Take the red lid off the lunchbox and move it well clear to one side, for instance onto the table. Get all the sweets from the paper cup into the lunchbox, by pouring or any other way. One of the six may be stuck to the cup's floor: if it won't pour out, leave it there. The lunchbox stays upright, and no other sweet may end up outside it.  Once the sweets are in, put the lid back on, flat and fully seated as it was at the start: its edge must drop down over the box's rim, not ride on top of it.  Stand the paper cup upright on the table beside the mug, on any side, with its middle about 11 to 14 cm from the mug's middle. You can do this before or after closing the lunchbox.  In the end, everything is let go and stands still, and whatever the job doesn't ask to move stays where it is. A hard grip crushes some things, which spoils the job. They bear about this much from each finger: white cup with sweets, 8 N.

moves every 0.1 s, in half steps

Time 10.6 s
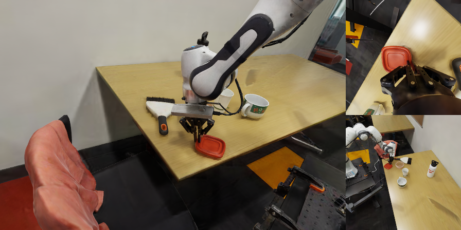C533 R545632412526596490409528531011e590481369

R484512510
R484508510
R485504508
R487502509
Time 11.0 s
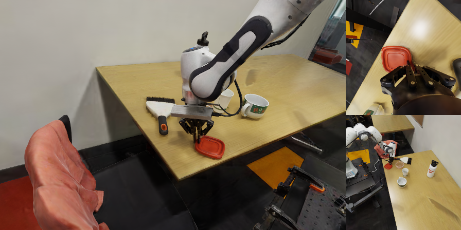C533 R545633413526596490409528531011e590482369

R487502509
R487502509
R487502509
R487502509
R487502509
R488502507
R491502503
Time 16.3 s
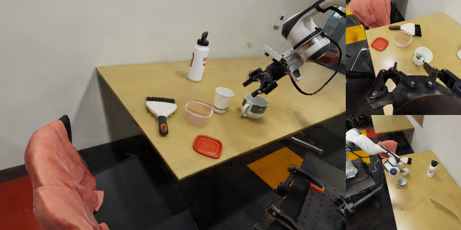C533 R596597466432573493488499599087e641472380

R542516604496546541500
R506536585499534531500
R479554569501524523500
R462558551504514516500
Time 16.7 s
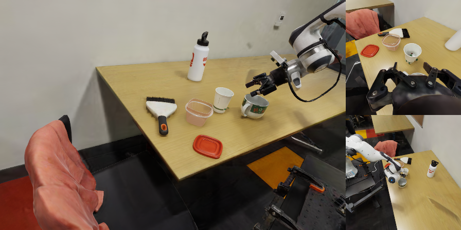C533 R598601475422563502504502600087e647480385

R456558541505508510500
R468546536507506504500
R481534534508506502500
R493520531508506500500
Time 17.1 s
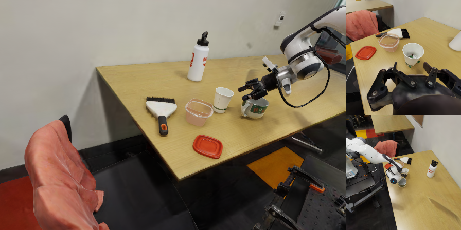C533 R592608477421561502505504600087e646486389

R502510530508506500500
R507504527508506500500
R507504525508506500500
R508504523508506500500
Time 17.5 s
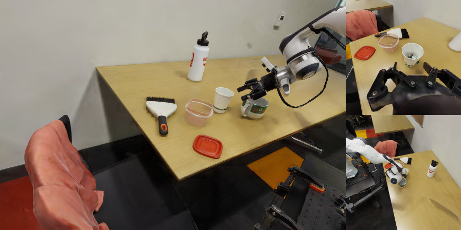C533 R592608477421561502505503600087e646487389

R508506523508506502500
R508506523508506502500
R508506523508506502500
R508506521508506500500
R508504521508506500500
R507504519506504500500
R506504516506504502500
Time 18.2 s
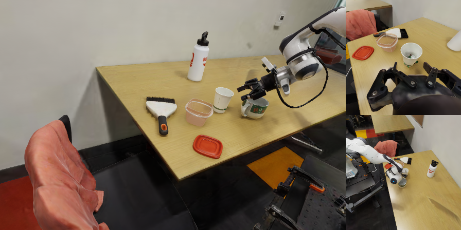C533 R592609478421561504506502600087e646487389

R506504514506504502500
R506504514504504501500
R507504512
R506502514504504501500
R507502512
R507502512
R507502512
R507502512
R507502512
R505502510
R504502507
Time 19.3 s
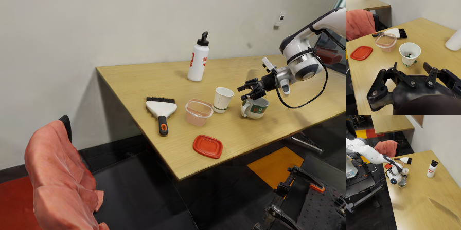C533 R593609480420560505507501600087e646488389

R503502505
hold
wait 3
R489506503
R478514504
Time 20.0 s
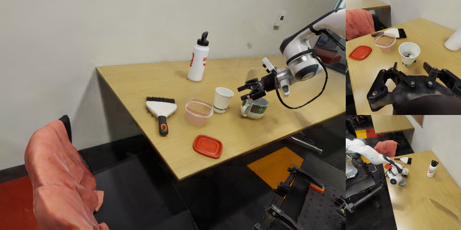C533 R592609480420560506508501600087e646488390

R458530506
R441544507
R439550509
R443548510
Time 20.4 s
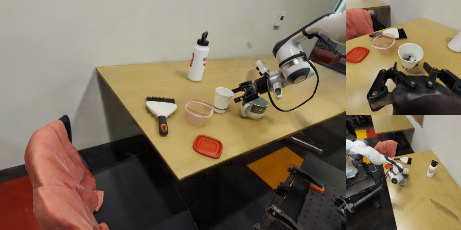C533 R585614481420559506508501600087e644492392

R453540509
R466530511
R472522508
R475520507
